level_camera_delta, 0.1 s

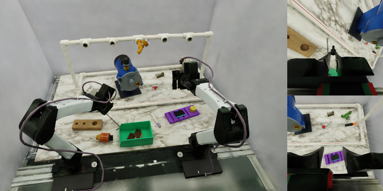R 207 669 787, -11 50 86, 99 0 13, 66. L -210 775 697, -18 69 70, 66 -44 61, 16. Camera 886, 0 70 72, 100 0 0

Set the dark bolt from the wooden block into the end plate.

R499496504500499500500 L529492530524491502484
